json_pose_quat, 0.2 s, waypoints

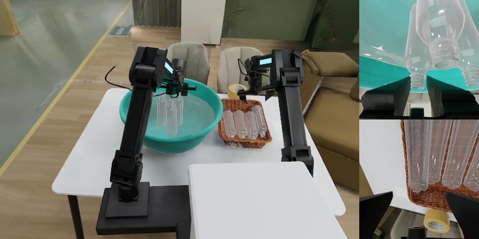R 533 -305 163, 25 -30 -92, 13 95 -27, 85. L 558 76 202, 67 -13 -73, 19 98 0, 25. Camera -466 128 847, 78 -5 -62, -5 -100 1
{"right": {"position": [0.533, -0.305, 0.163], "rotation": [0.137, 0.049, 0.979, -0.145], "gripper": 0.085}, "left": {"position": [0.558, 0.076, 0.202], "rotation": [0.364, 0.087, 0.927, -0.034], "gripper": 0.025}}

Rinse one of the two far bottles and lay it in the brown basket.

{"right": {"position": [0.525, -0.294, 0.182], "rotation": [0.135, 0.054, 0.980, -0.137], "gripper": 0.086}, "left": {"rotation": [0.364, 0.087, 0.927, -0.033], "gripper": 0.000}}
